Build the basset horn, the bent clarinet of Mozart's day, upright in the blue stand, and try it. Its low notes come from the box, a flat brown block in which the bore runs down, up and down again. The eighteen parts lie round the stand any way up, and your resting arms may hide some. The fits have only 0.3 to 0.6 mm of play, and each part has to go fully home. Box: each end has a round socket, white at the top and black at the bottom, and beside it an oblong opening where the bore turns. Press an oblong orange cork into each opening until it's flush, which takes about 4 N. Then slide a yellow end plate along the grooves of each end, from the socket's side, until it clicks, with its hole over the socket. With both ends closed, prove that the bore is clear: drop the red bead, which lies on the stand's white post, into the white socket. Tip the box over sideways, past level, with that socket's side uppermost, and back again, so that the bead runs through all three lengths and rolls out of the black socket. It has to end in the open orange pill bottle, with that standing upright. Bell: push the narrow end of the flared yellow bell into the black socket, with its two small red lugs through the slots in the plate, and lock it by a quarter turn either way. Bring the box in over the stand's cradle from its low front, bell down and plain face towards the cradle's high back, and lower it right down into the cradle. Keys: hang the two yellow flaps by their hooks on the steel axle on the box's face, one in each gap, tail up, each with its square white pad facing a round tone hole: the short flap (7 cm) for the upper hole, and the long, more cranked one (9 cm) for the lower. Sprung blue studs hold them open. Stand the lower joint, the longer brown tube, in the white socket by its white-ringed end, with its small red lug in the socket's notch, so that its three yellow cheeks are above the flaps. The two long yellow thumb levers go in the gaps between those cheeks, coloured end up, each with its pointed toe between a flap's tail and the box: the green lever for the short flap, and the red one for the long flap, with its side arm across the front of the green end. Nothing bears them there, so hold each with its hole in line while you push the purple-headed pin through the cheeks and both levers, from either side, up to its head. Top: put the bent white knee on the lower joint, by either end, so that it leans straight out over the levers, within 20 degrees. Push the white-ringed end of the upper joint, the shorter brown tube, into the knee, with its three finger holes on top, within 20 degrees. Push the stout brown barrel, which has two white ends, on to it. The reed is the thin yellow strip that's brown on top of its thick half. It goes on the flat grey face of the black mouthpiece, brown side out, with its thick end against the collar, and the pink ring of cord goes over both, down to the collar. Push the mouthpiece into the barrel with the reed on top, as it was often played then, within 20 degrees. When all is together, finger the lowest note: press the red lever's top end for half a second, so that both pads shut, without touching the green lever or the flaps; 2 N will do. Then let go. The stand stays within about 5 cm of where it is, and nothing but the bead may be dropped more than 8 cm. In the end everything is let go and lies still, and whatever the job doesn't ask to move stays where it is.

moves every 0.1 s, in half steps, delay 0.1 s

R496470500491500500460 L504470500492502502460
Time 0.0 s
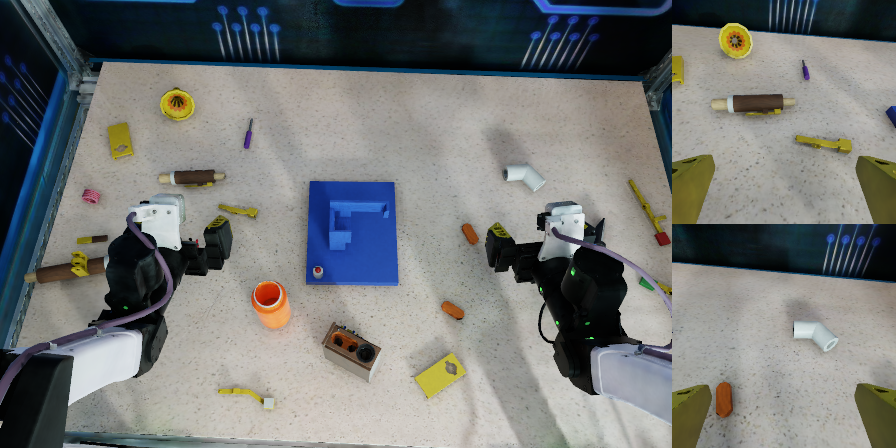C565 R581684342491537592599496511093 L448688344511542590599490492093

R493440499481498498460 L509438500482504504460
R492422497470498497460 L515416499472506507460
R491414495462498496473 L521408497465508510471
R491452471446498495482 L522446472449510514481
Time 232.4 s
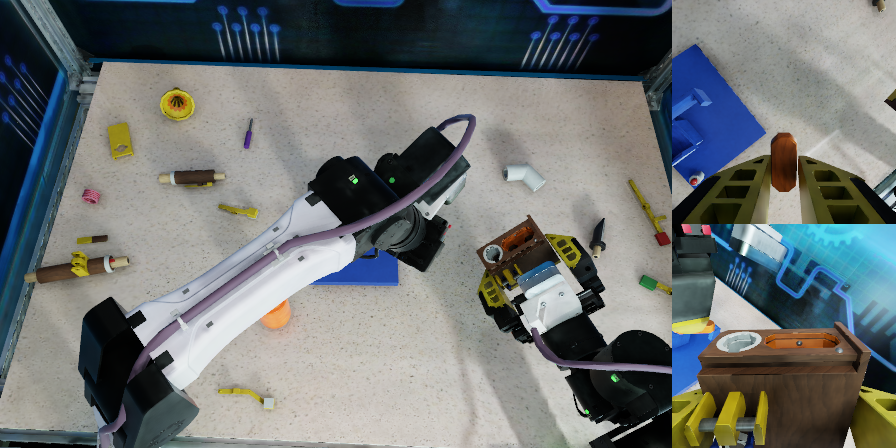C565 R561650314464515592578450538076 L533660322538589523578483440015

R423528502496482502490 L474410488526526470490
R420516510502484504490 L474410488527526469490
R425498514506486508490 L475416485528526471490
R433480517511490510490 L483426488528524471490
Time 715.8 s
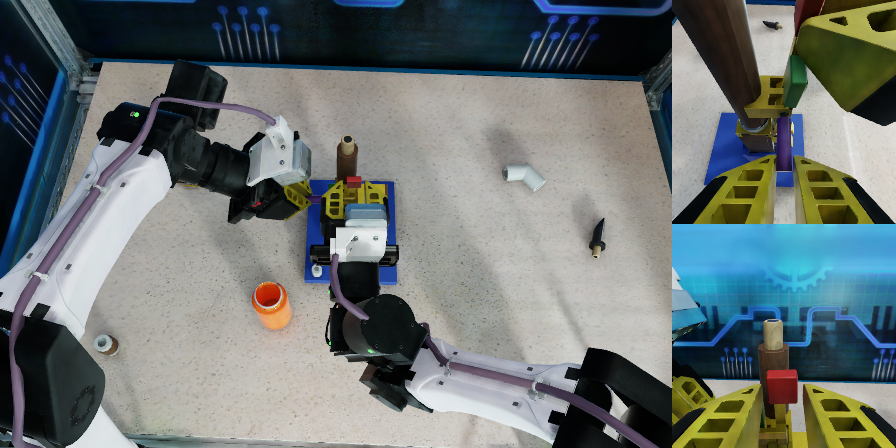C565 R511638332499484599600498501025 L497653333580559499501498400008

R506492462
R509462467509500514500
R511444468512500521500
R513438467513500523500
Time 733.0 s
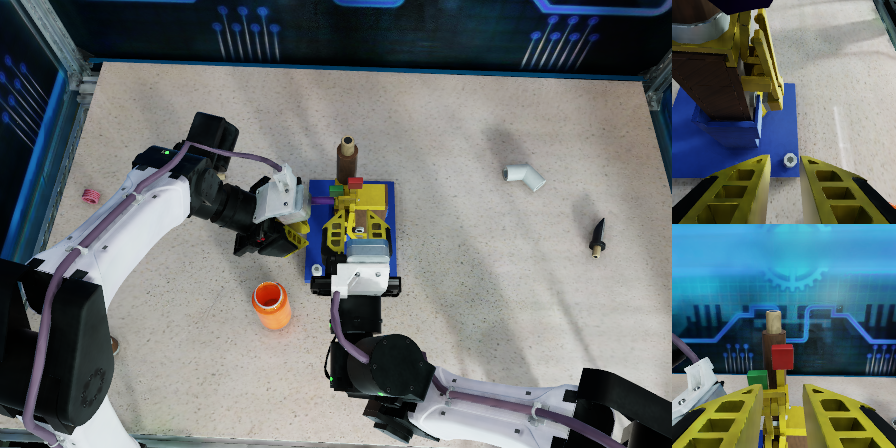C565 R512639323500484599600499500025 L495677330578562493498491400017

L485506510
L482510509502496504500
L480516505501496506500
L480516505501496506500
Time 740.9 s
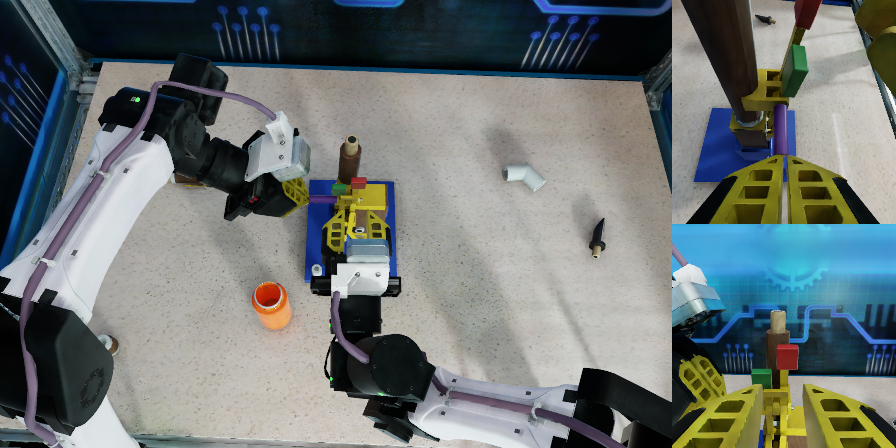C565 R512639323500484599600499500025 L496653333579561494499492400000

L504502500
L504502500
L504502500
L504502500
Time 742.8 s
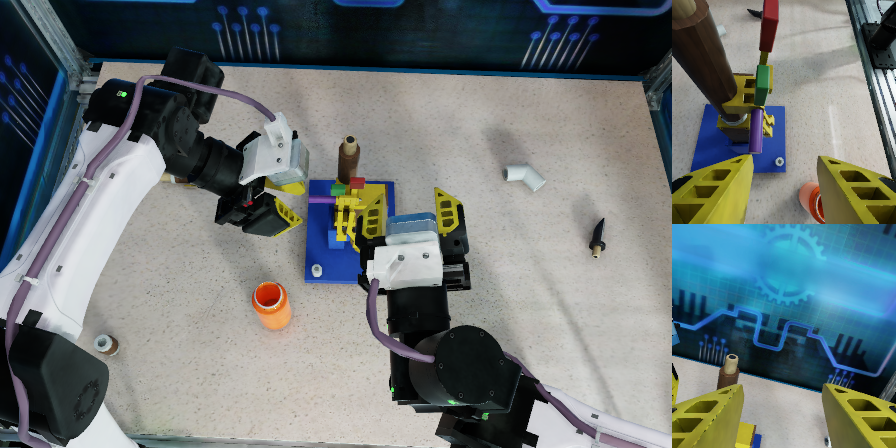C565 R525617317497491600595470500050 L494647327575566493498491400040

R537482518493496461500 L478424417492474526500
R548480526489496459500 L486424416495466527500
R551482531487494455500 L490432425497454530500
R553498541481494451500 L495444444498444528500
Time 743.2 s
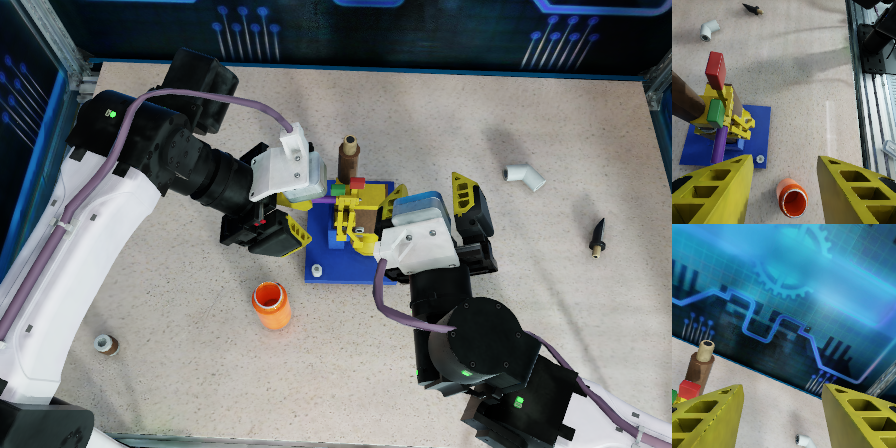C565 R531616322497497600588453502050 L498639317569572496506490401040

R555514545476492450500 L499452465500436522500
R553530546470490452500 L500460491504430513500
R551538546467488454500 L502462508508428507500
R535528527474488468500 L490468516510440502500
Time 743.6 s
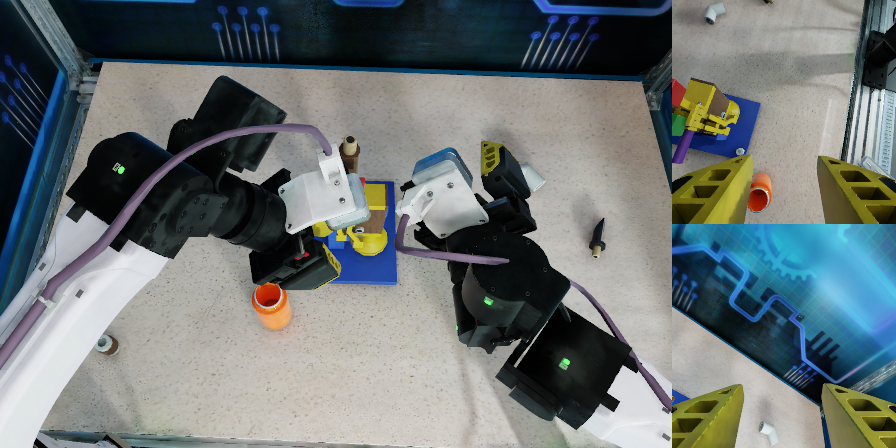C565 R541619331498510599575434508050 L505634307561579507526489404040

R534532526474488475500 L490464525512444497500
R536540529471490476500 L492462526512444492500
R538538533473492480500 L496460524513448489500
R544542536472494483500 L501456521513450485500
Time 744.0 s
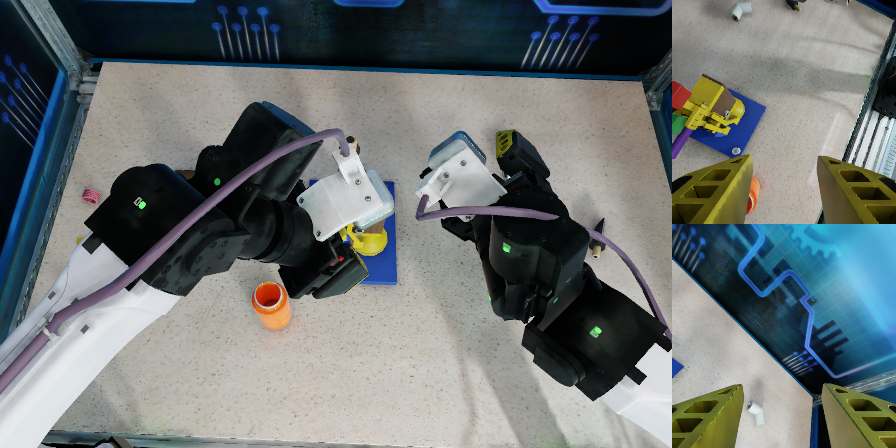C565 R549625337498525597564426521050 L511633307558579519544488411040

R542550533468492484500 L501452526514450482500
R544550532467492487500 L501452530515450480500
R550550529466492490500 L506452531516452477500
R551552527466492494500 L507452532515452475500
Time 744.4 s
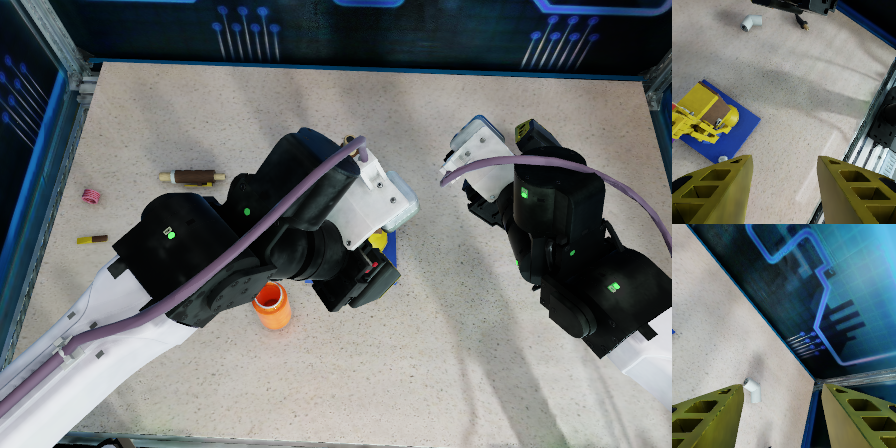C565 R558633343501541591559426533050 L518632306559576527556485419040

R552552524467494496500 L509450533516452473500
R553552519465494501500 L512450534514454469500
R553552514464494504500 L515452535513454467500
R554548510465494506500 L513448536512454465500
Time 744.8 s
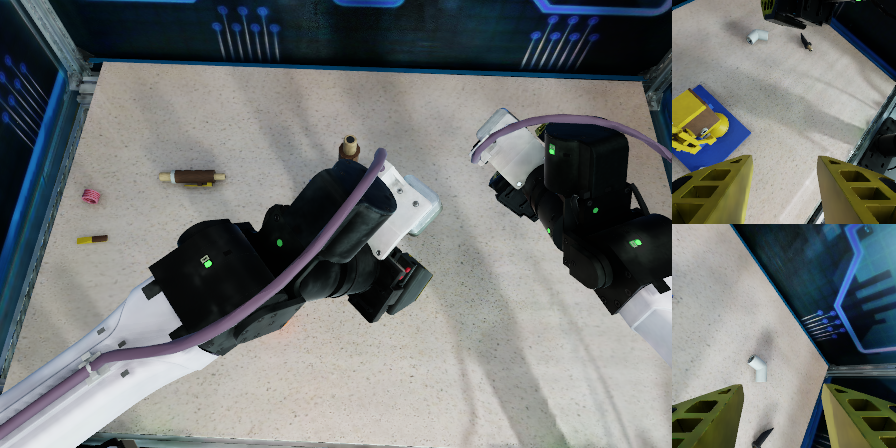C565 R568642348502557582558433546050 L525633305561571535565480427040

R554548505465494510500 L518450538511454463500
R554550501465496515500 L523456538510454462500
R550546498469496515500 L519460540509458464500
R550546494468496517500 L525470539508458461500
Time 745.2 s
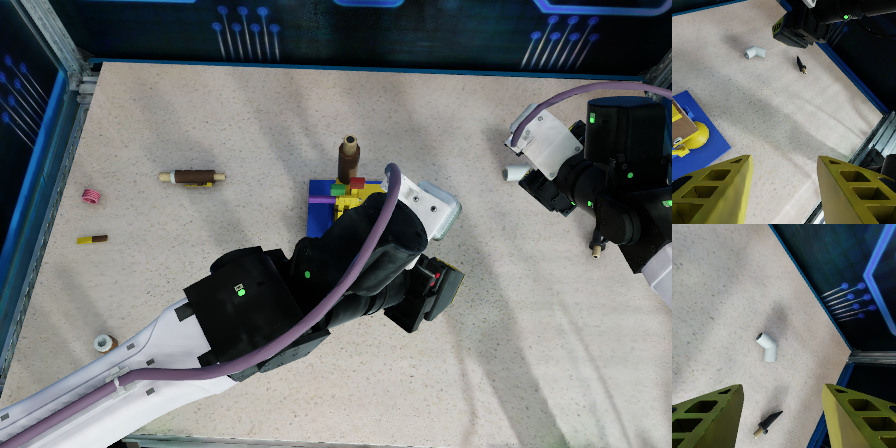C565 R580650350500571570562445556050 L533633304565563542571470436040

R552546493467496523500 L532478540505456460500
R541536493473498522500 L526484541505460464500
R544540490471500527500 L524486540504462467500
R544544485471500532500 L520484541503462465500
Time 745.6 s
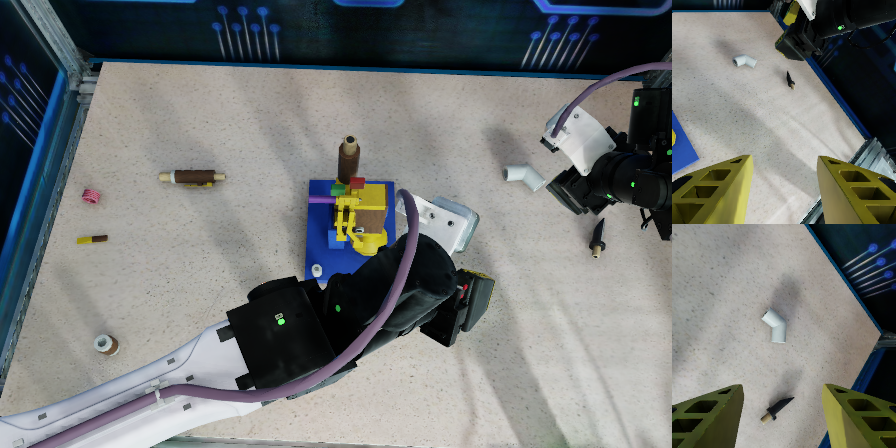C565 R590658350495581559569460561050 L542636302569555548572459444040

R532532489475498527500 L509478542506466471500
R538538491475502532500 L496472542507472479500
R537540493475502536500 L482466546509476487500
R522530496482500531500 L473464546511478490500
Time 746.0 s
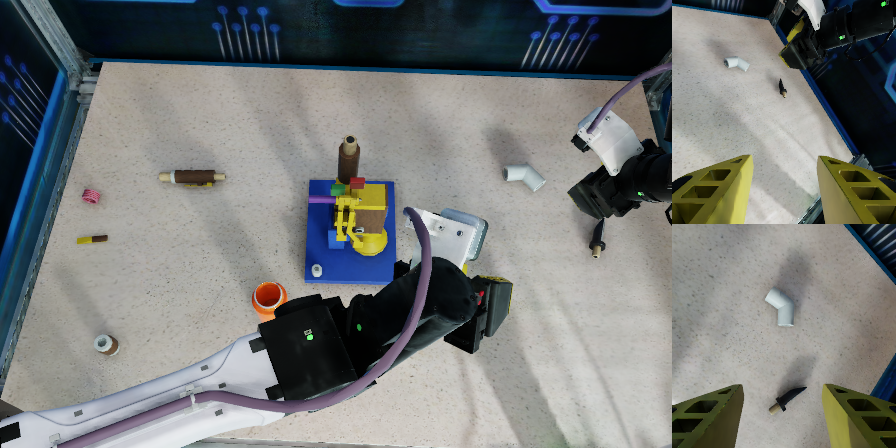C565 R599664350486586549576477561050 L547638302570549551571450450040

R518542509484502527500 L472468544510480493500
R502550523486500527500 L472472543510480493500
R498550537488500526500 L471474541509480496500
R486556545492500520500 L474476534507484497500
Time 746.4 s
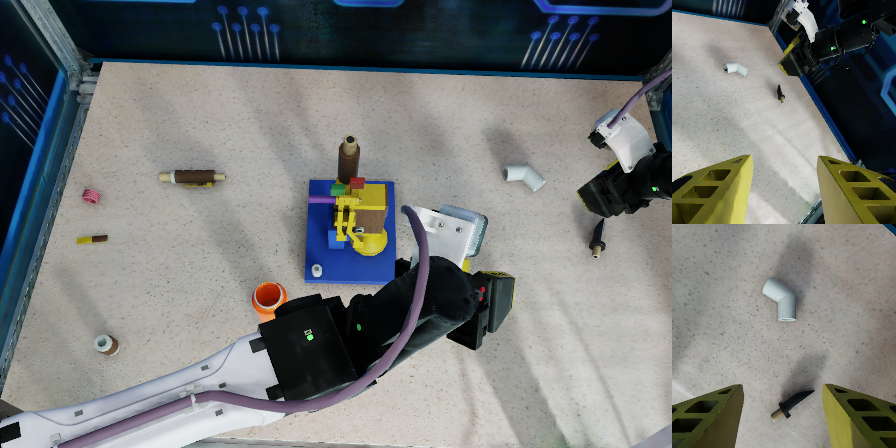C565 R604671353477587543579491560050 L548637303570547553571449451040

R480554547495500513500 L476478529505486497500
R472550558501500511500 L481480520505490497500
R477530553504500509500 L490480507503496496500
R471530551505500506500 L495482498
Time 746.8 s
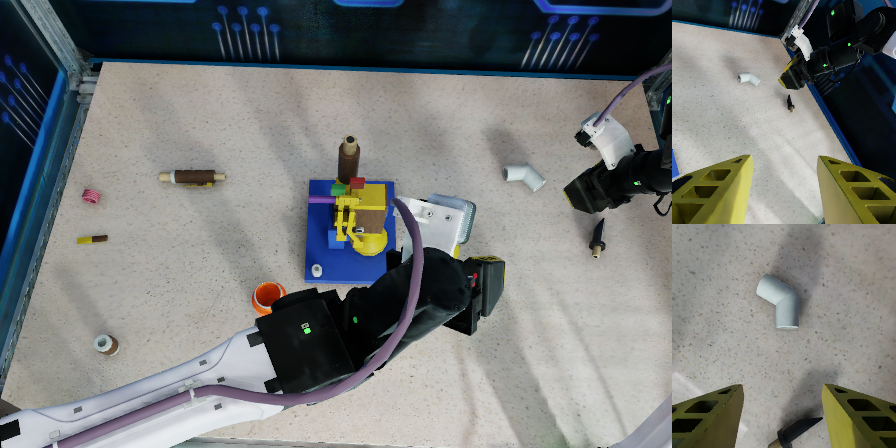C565 R603682358473589538580499560050 L545636307566546559574451455040

R474528543505502506500 L496482497
R477530544507502505500 L498484496
R482532540504502505500 L498488496
R484522532504502505500 L501494497
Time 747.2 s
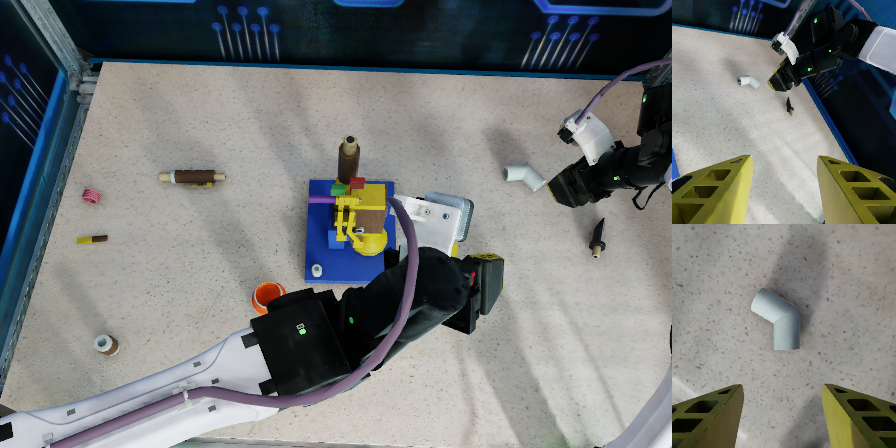C565 R600687363472588538580499561050 L545635307567545559574450455040

R490518525
R492514520504502505500
R492518515
R492524511
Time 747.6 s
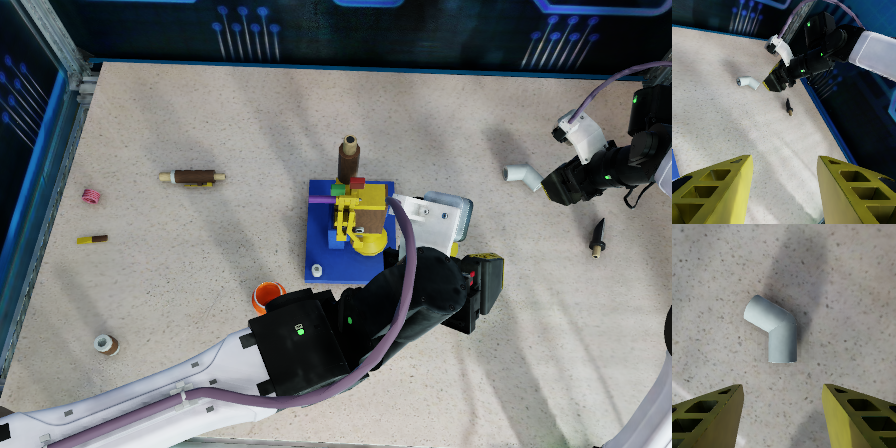C565 R599690366472587540580498560050 L544634307567545559574450455040

R492530506
R490536503
R488536499
R488534494
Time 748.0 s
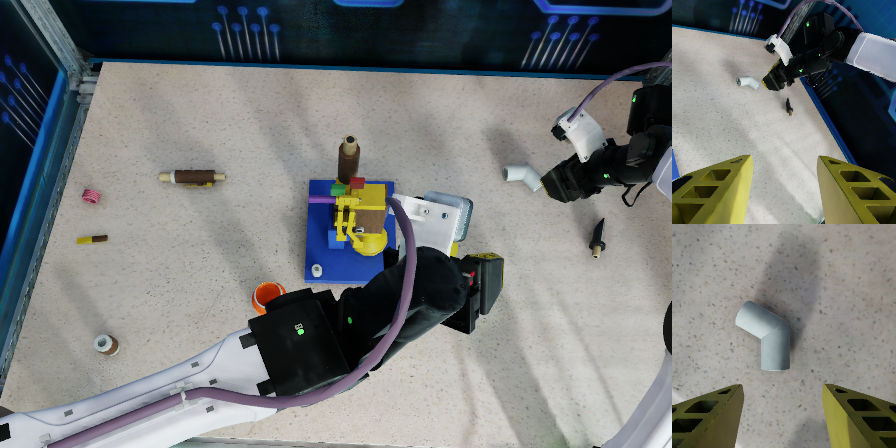C565 R600691368472587542580497560050 L544634307567545559574450455040

R488530494495500504500
R488526494
R488526494495500504500
R488526493495500504500
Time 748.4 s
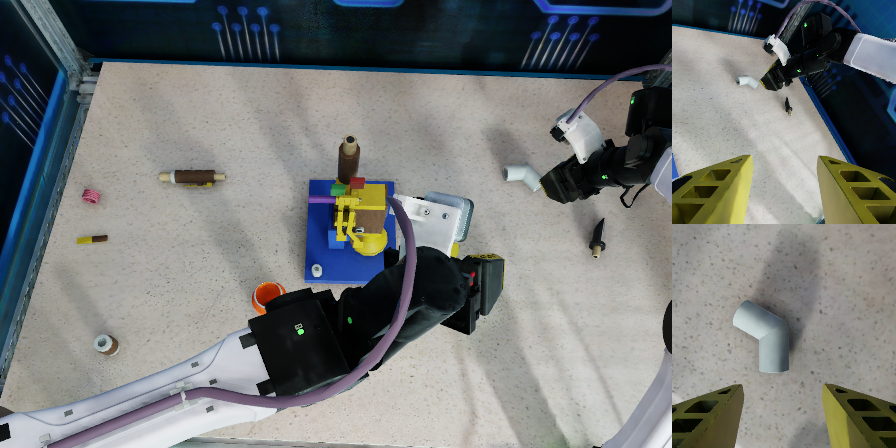C565 R600692368472586542580496560050 L545634307567545559573450454040

R489522492495500504500
R491514495
R496502500
R496496502
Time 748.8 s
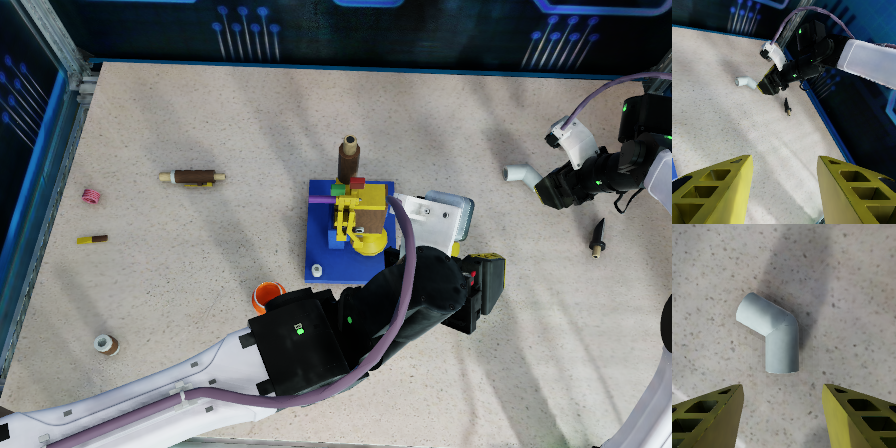C565 R599695367471587540580499560050 L545634307568544559573450454040

R498496501
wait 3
R496508506
R492518511
R490526516
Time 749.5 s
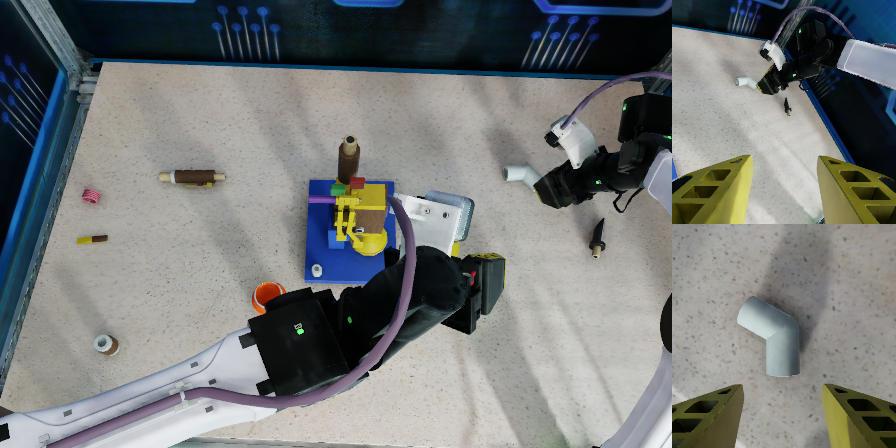C565 R598695367471587540580499560050 L545634307568544559573450454040

R489530519
R492526520
R496518520
R500508518
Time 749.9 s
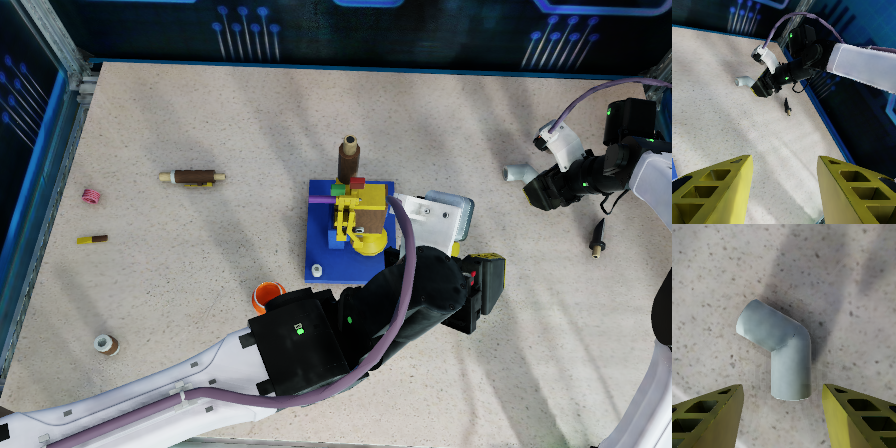C565 R595701368469587539580501560050 L545634307568544559573450454040

R502506519
R502508519
R503506516
R502508517
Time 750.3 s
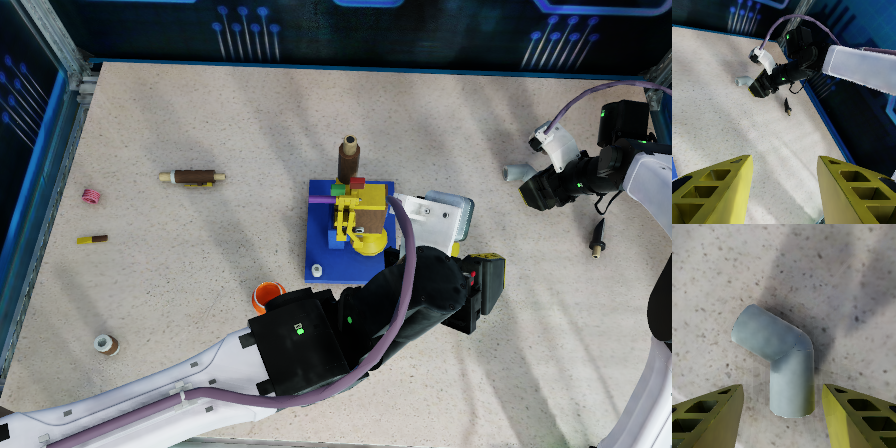C565 R595703369469587539580501560050 L545634307568544559573450454040

R502506519
R504504518
R505500515
R507494514505502496500
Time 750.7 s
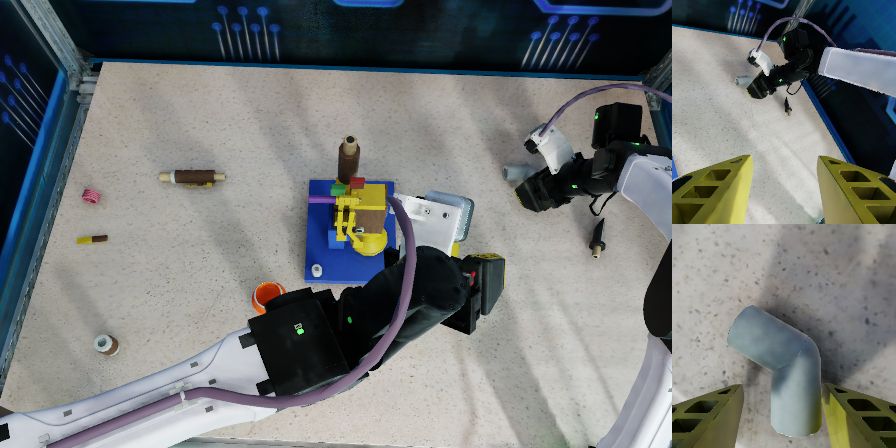C565 R594705370469587539580502560050 L545634307568545559573450454040

R507494514
R508494512
R508494512
R508494512
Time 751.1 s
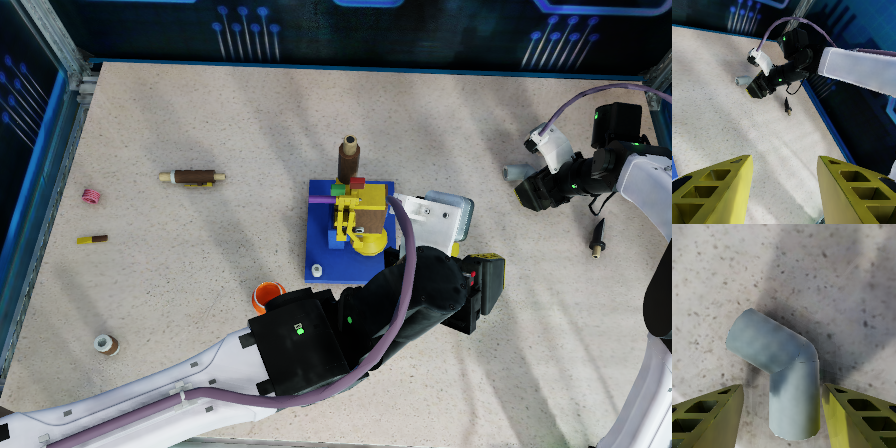C565 R594705370469587539580501560050 L545634307568545559573450454040

R507494510
R509494509
R507496505
R504498503
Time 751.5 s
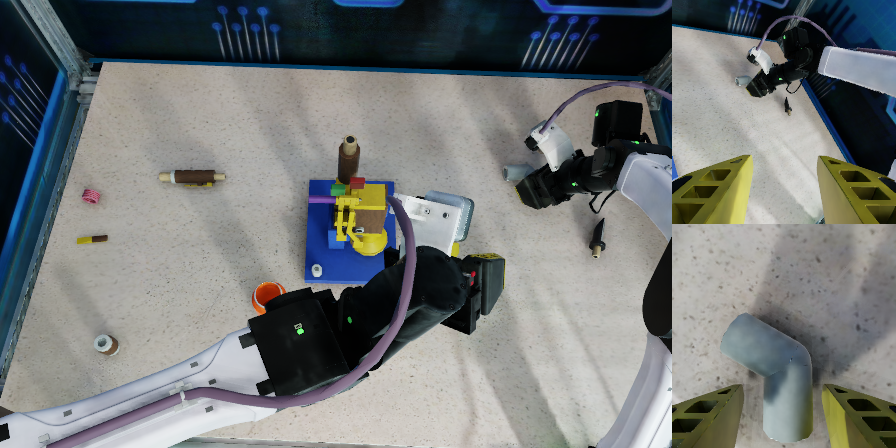C565 R594704372470586540580500560050 L545634307568545559573450454040

hold
hold
hold
hold
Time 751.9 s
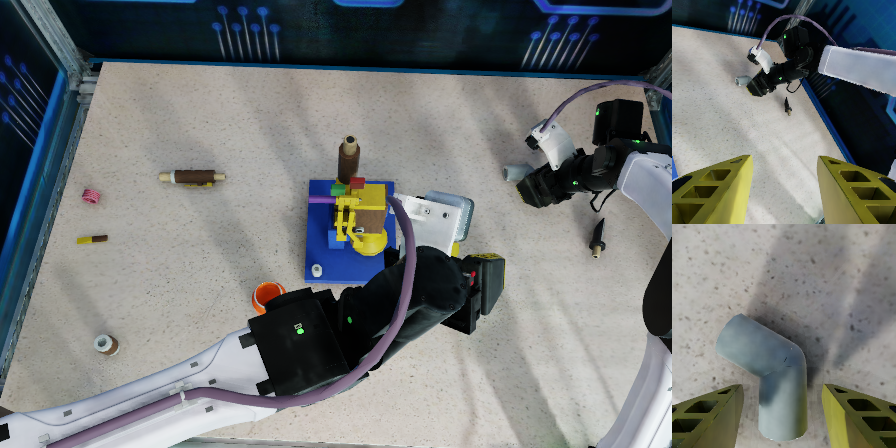C565 R595704372471587541580499560050 L545634307568545559573450454040

R499500498500500500460
R500500500500500500460
R500500500500500500469
R499500498499500503473
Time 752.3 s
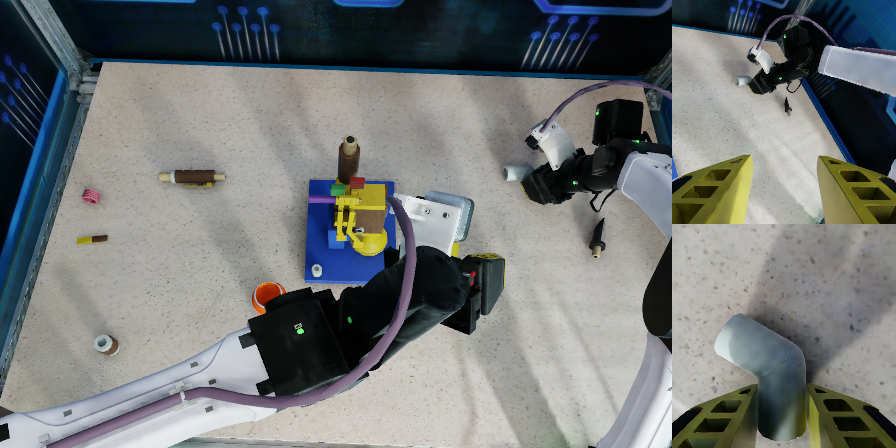C565 R595704372471587541580499560028 L545634307568545559573450454040

R499500498501500502473
R499500498500500500473
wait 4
R501470497 L514508515
R501440497 L525518530503498501500
R503434496 L529520533
R488410499511502508490 L535532532
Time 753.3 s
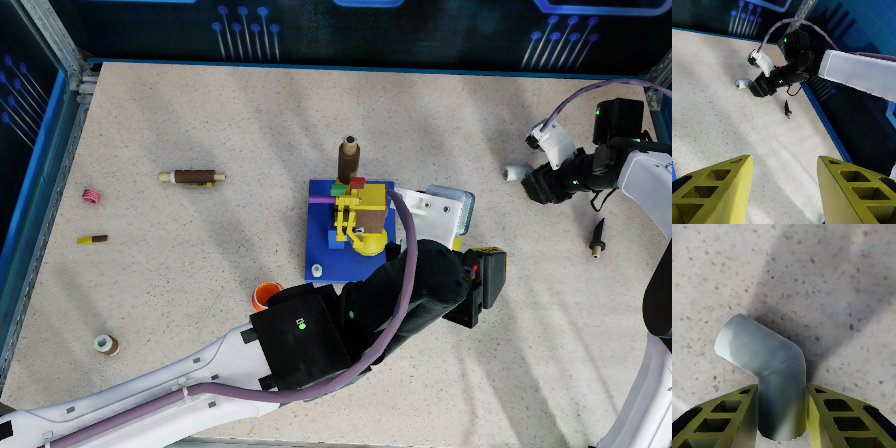C565 R595703372471587540580499560028 L545634309567544560574449455040

R473394495520504515490 L538528528
R470396492522502518490 L535514523
R456384492532500525490 L529506515503504496500
R449382496539500530490 L521502507503504496500
